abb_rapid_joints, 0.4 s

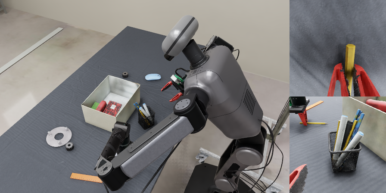R joints -24 114 -17 -120 -50 59, 201 -105 175, 57 73 -37, 79 -61 0, 89. L joints -8 124 -48 34 82 140, 277 268 20, -2 0 -100, 65 76 -1, 6. Camera -111 867 1127, 31 -66 -69, -91 -42 0
T_ROB_R: MoveAbsJ [-23.9,114.4,-16.7,-119.9,-50.2,58.8], vmax, fine, tool0;
T_ROB_R: g_MoveTo 89.0;
T_ROB_L: MoveAbsJ [-7.6,124.1,-47.8,33.8,82.1,140.3], vmax, fine, tool0;
T_ROB_L: g_MoveTo 6.4;

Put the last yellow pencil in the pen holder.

T_ROB_R: MoveAbsJ [-24.1,114.2,-16.8,-120.0,-50.2,58.9], vmax, fine, tool0;
T_ROB_R: g_MoveTo 90.0;
T_ROB_L: MoveAbsJ [-23.9,130.3,-53.6,-1.9,81.8,124.5], vmax, fine, tool0;
T_ROB_L: g_MoveTo 0.0;
